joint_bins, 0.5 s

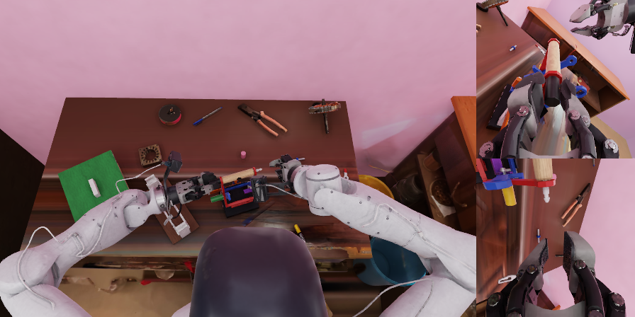R joints 21 -37 -6 -116 -39 -31 54, 484 -119 239, 57 32 -75, 74 19 64, 18. L joints 15 -34 7 -93 -12 -41 8, 454 70 191, 31 -95 3, -76 -23 61, 18. Camera 78 14 1111, 45 -2 -90, -1 -100 1

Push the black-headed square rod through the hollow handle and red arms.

112 131 132 162 113 96 105 36 132 122 121 142 78 121 88 0
